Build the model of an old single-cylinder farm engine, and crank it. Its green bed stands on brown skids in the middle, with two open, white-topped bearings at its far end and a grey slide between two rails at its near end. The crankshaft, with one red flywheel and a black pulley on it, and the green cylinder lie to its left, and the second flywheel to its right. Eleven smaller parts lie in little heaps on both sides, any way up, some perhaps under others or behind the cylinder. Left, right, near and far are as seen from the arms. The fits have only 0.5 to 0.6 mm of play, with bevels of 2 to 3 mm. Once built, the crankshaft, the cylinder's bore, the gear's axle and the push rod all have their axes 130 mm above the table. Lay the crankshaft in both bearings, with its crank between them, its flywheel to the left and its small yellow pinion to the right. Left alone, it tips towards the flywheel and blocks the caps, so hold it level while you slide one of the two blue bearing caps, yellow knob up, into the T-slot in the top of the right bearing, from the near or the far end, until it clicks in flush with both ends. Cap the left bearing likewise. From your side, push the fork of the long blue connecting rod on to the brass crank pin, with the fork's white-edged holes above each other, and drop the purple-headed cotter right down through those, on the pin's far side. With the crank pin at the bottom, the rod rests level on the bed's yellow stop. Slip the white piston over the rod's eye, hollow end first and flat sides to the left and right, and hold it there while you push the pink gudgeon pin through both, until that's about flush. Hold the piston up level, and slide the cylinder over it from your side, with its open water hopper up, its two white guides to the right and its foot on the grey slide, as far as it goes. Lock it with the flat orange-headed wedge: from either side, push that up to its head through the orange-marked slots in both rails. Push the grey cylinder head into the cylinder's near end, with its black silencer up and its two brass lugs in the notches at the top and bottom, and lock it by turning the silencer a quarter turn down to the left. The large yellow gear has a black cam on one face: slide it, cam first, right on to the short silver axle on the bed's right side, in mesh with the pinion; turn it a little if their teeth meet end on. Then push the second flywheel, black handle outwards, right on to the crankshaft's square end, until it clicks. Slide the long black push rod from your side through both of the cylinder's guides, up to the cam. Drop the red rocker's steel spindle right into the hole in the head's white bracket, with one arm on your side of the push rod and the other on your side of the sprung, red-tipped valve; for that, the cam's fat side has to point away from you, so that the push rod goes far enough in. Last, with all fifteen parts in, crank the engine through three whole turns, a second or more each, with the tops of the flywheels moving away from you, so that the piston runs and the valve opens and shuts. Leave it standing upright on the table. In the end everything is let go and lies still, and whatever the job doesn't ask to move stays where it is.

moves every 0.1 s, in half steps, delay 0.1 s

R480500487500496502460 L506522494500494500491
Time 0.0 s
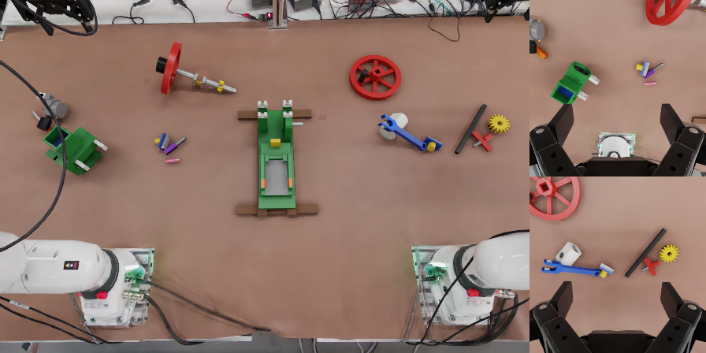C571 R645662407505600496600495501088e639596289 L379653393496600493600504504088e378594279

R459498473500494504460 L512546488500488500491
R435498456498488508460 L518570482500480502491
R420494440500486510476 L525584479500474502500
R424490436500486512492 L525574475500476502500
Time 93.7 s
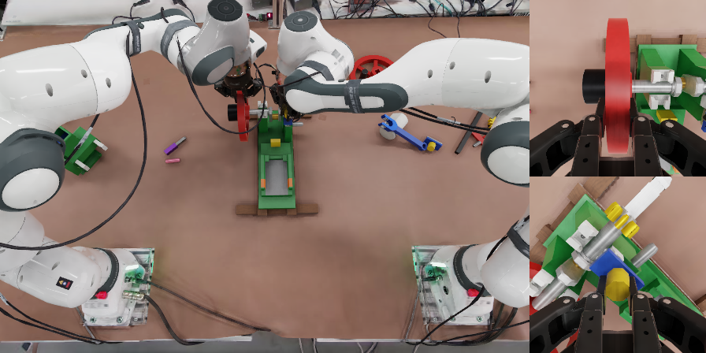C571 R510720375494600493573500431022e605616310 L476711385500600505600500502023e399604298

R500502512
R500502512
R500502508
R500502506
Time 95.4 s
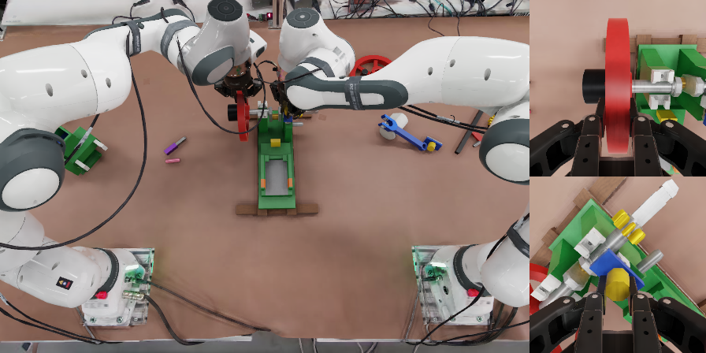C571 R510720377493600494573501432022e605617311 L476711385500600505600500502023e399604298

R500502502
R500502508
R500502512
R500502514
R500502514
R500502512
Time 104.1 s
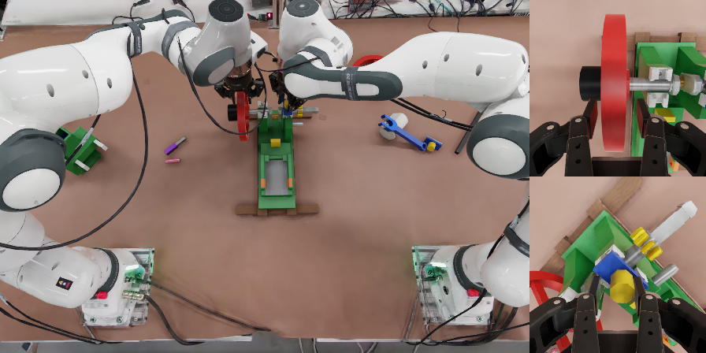C571 R510720384492599493573501431035e603621315 L477711384500600504600500502043e400604298

R504500496 L494498508
R504500496 L494496508
R504500496 L494490500
R504500496 L494484492
R504500498 L495476480
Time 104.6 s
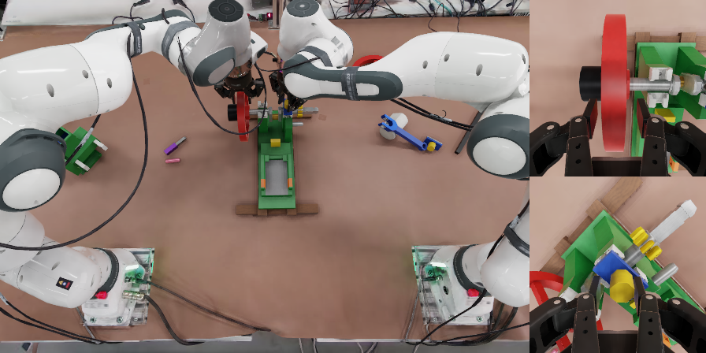C571 R510720384492599493572501431035e604621315 L477711384500600504600499502043e400604297

R504500498 L495466468
R504500498 L491452452
R504500498 L484440436
L458424437
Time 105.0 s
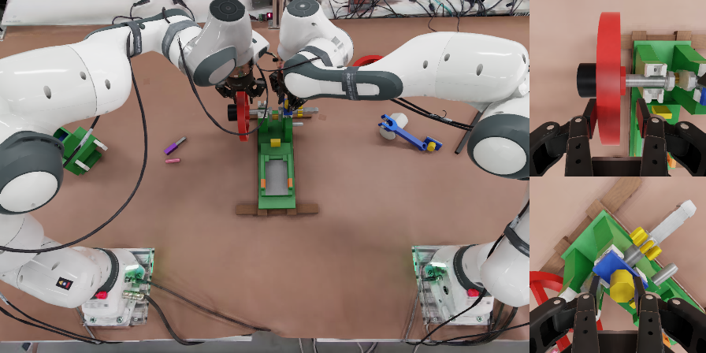C571 R510720384492599493572501431035e604621315 L478708382501600505600499501043e399603295

L434412442
L449398461
L473392475
L486422482
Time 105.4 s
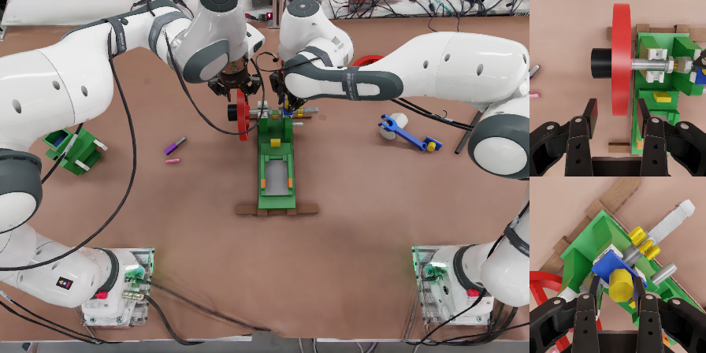C571 R510720384492599492572501431035e604621315 L474695377500600506600500503043e396599288

L494454486
L498482486
L496496486496504500500
L496496488
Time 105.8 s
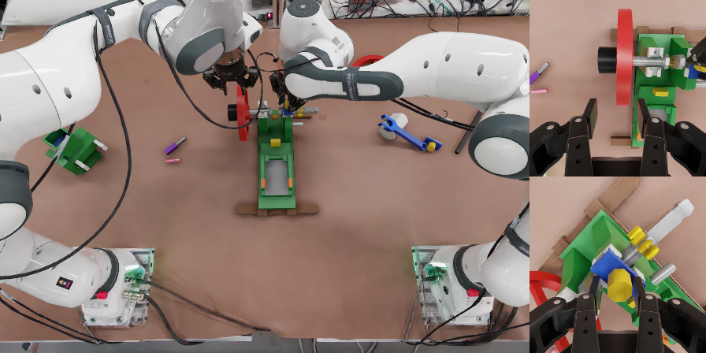C571 R510720383492599492572500431035e604620314 L474689377499600506600500503043e395597285

L496496490
L496496490
L496496490
L496494492
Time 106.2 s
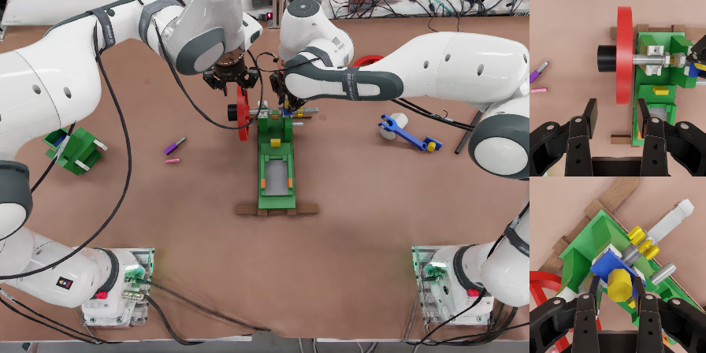C571 R510720383492599492572500431035e604620314 L474690376500600506600500502043e395597285

L496494494
L496494496
L496494496
L496494496
L496494496
L496496498
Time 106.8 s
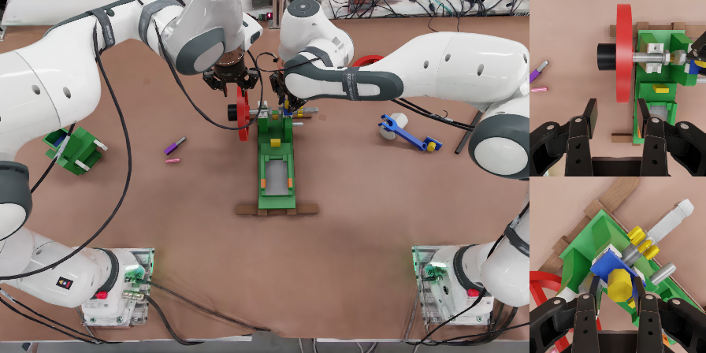C571 R510720383492599492572500431035e604620314 L474689376500600505600500502043e395597285

L496498498
hold
L498502498
L498504498
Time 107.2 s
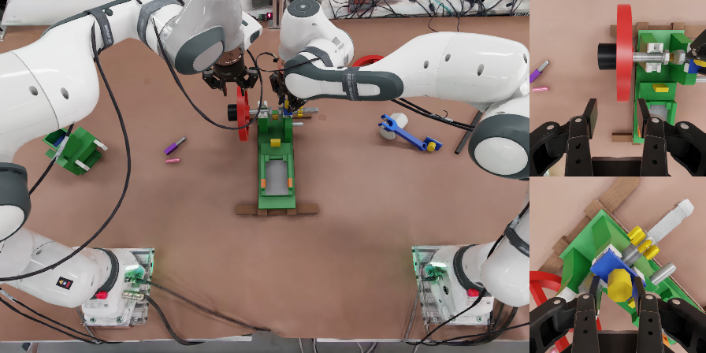C571 R510720384492599493572500431035e604620314 L474688376500600506600500502043e395597285

L498504500
L498504500
L498504500
L498504500
L498504500
R502490502 L498504500
R502480502 L498504500
R502464504 L498504500
R502448502 L498504500
R510430502
R518416502
R542420503500496502540
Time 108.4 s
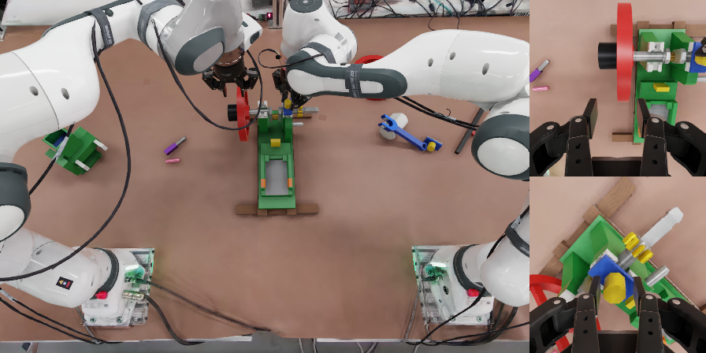C571 R513716385493600493571500430035e606618313 L474689375499600505600501502043e395597285

R564430504498494502540
R568446500498494504540
R578460494498496504529 L510490496502508496500
R582466490500496504516 L522482493504516492500
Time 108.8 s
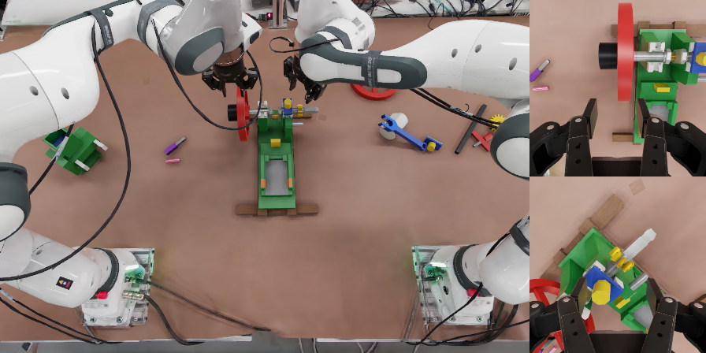C571 R524709387493599491572499430075e611613310 L474689375500600505600500501043e394597284

R584470488500494504500 L530476489506522490500
R556472489502494504500 L522478489504518492500
R556474489504494504500 L518478486506520492500
R558476488504494506500 L518476486506524490500
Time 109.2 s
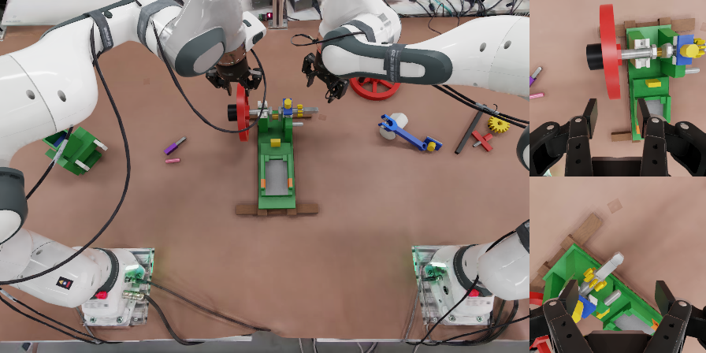C571 R537708386494599489572497431078e617608306 L478686374505600507600496491043e394596282

R568480488502494506500 L520474487506528486500
R552478491502494506500 L512480488506522490500
R556480489502494506500 L508480488506522490500
R558482488504494506500 L510480488506524490500
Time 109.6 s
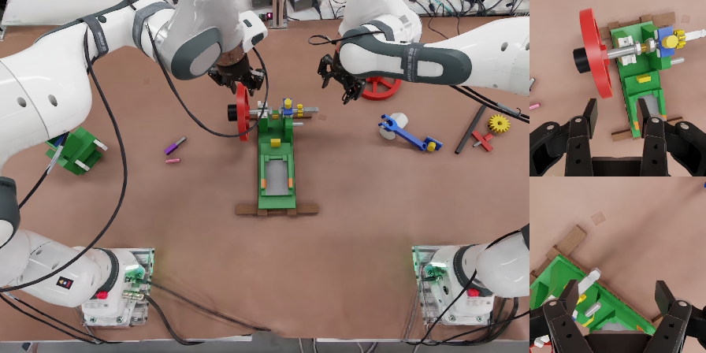C571 R549709385493599488573497431078e622604301 L481683373511599509597491478043e393595279

R568486486504494508500 L514478486508528486500
R548484489504494506500 L510482490506522490500
R552486487504494506500 L510482488506522490500
R554490483502492506500 L512482486506524490500
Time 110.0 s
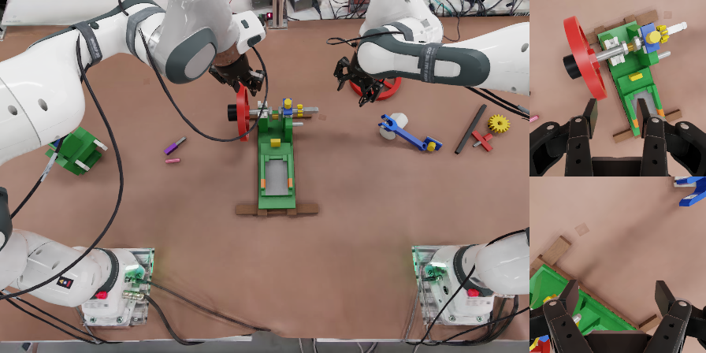C571 R560710383492599487573497432078e625601297 L483680371518598509593486466043e391594276

R563494482502492508500 L516480486508528486500
R546490487504492506500 L510484490506522490500
R548494489504492506500 L510484488506522490500
R550498487502492508500 L514482488506524490500
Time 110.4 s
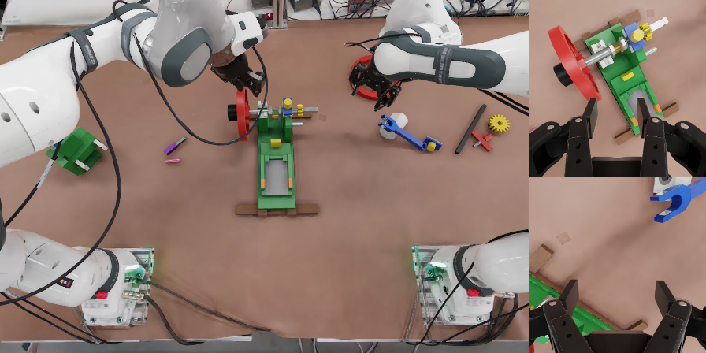C571 R573713380490598484574497433078e628598293 L486678370526596509586481453043e390594274

R558502484502490508500 L518480486508528486500
R542498491502492508500 L514484490506522490500
R544500491504492506500 L514484488506522490500
R546502491502492508500 L516482488506524490500
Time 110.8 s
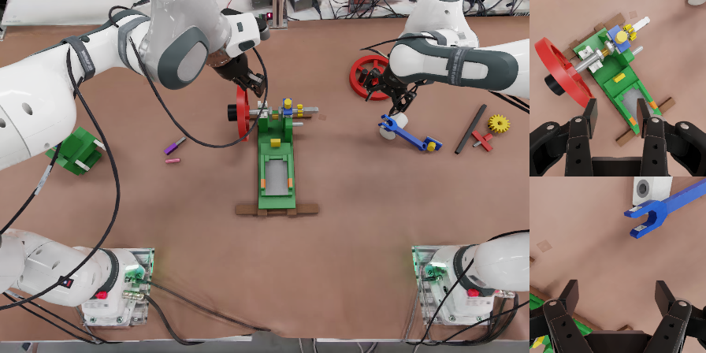C571 R583717377489598482576497435078e631597290 L489675368532594508578478442043e390593272

R556506489502490508500 L522478487508528486500
R540500495504492506500 L516482490506522490500
R544502499504492506500 L516482488506522490500
R546504499504490506500 L520482489506524488500
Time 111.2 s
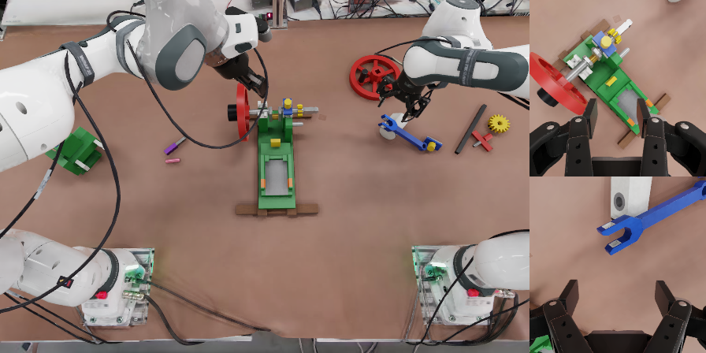C571 R594722375487597479577496436078e633597289 L492673367539592506569476432043e389593271

R556510497502490508500 L524480487508528486500
R540502503504492508500 L518484490506522490500
R542506505504492508500 L518484490506522490500
R546508505502490508500 L522482489506524488500
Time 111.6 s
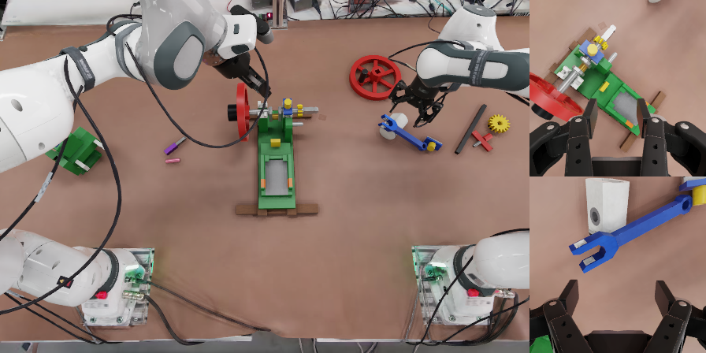C571 R603726373485596477578497437078e634596289 L494671366544590504560474424043e389593271

R556514505502490508500 L528480487508528486500
R538506509502490506500 L522482491506522490500
R542512513502490506500 L522482491506522490500
R544516515500490508500 L526482491506526488500
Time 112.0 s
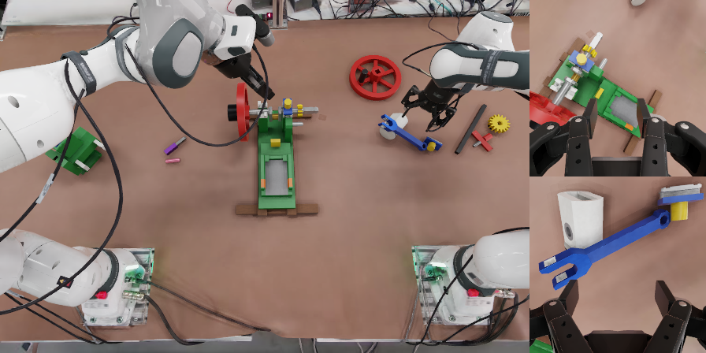C571 R614729371484595475579497439078e637597290 L497670364549587501547474416043e389593271

R554526515500488508500 L532478489506530486500
R540522519500490508500 L526482491504524488500
R541528523498490508500 L530482491502524488500
R545532525498490508500 L536480491502526488500
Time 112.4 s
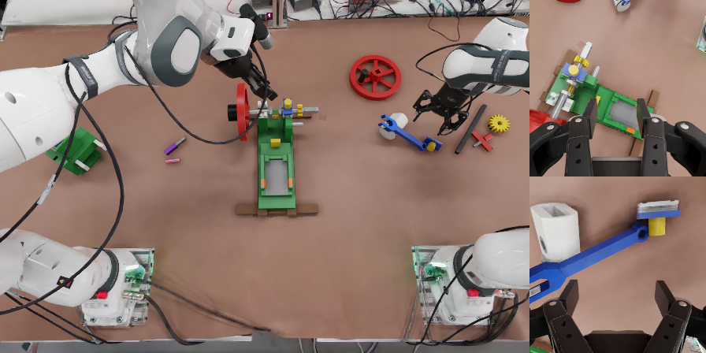C571 R624733369482594472581498441078e639597292 L500668363554584498535475410043e389593271

R555538525498488508500 L542480489504532486500
R541530529498490506500 L538482493502526490500
R545534533500490506500 L544484495502528488500
R547538537500490504500 L552486497502532486500
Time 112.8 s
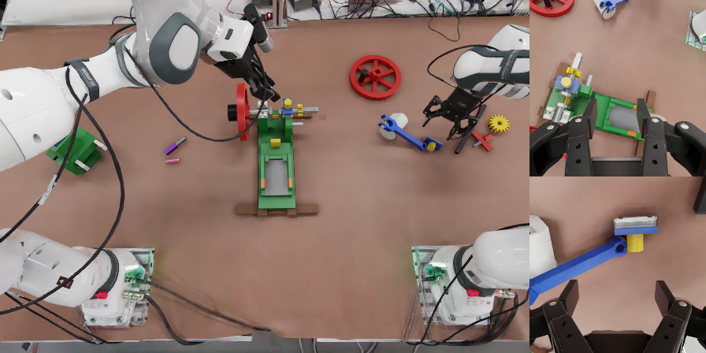C571 R633739367479593469582499443078e642599296 L502666361558581494522478405043e389593272

R547538539500488504500 L556488499500534486500
R539550537500490504500 L570500498502540482500
R527556537500490502500 L582508498503542480500
R513546536502490500500 L572510500500534484500
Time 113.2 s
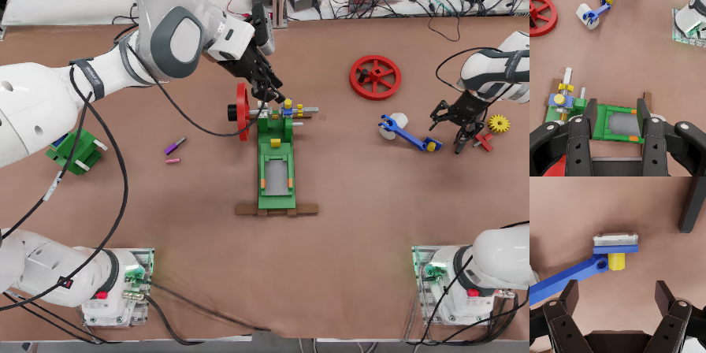C571 R640745366478592468582500443078e643601300 L507665359562577488505480402043e391594274

R499538536502490500500 L568520502498526488500
R493530536504490500500 L562522502498520492500
R493522538504490500500 L560522500498518492500
R491518538504490500500 L556518497498516492500
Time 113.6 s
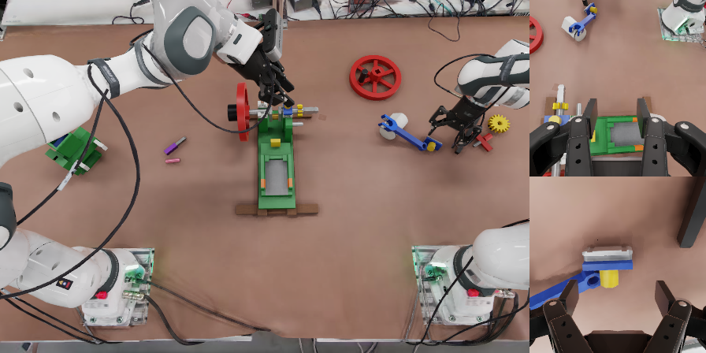C571 R641750366478592467583500444078e645603304 L512669358563575482494482402043e393595279

R491514538504492500500 L548512501498512494500
R491508538504492500500 L544510503498508496500
R491506538504492500500 L542510505496504496500
R491502538504492500500 L544512505498504496500
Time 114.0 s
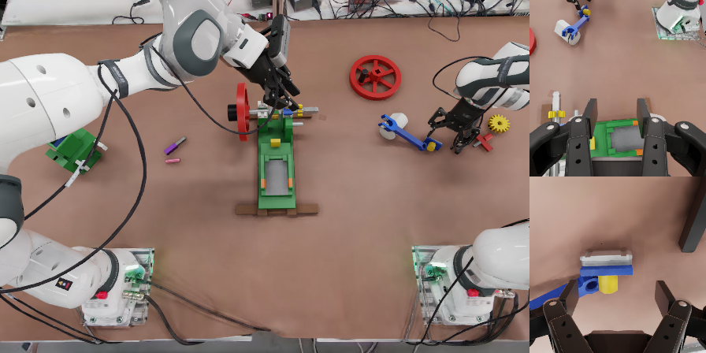C571 R641752366478592467583500444078e645604305 L515671357563575480491482402043e394596282

R491502540504492500500 L544514505
R491502540504492500500 L546516505
R491502540504492500500 L542514505
R491502540504492500500 L538510507
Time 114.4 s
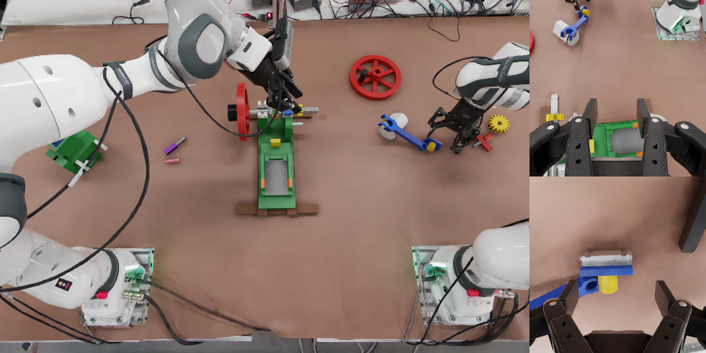C571 R641752366478592467583500444078e645604305 L517672356563575480490482402043e395597282

R491502540504492500500 L534504509
R491502534504492500500 L532502509
R493504524502494500500 L532500509
R498502512 L532502509
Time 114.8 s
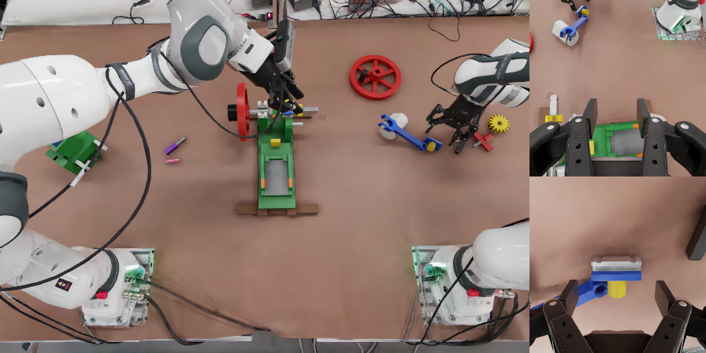C571 R639752370478592468584501446078e645605307 L517673356563575480490482402043e395597283

R500500504 L532502509
R502498502 L532502509
L532502509
R502496502 L532502509
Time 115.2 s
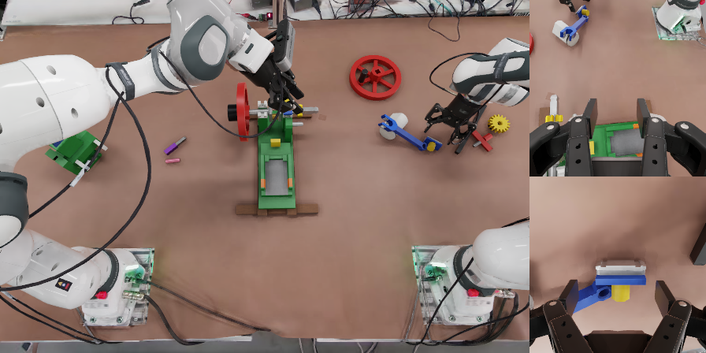C571 R639753370478592468584501446078e645606308 L518672356564574480490482402043e396597283

L528502509
L520504507
L510502506
L502500504
